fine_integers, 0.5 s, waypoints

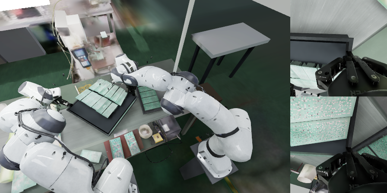R 601 14 74, -29 -11 -95, 62 -78 -10, 3. L 689 504 74, 11 -35 -93, 79 60 -13, 3. Camera -52 179 956, 55 -22 -81, -38 -93 0
60097,1379,7384,29172,10348,-4962,301,68899,50379,7413,12342,25738,-4011,326

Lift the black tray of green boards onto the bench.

60113,1281,6286,29245,10292,-5013,0,68799,50242,6088,12308,25814,-4141,18
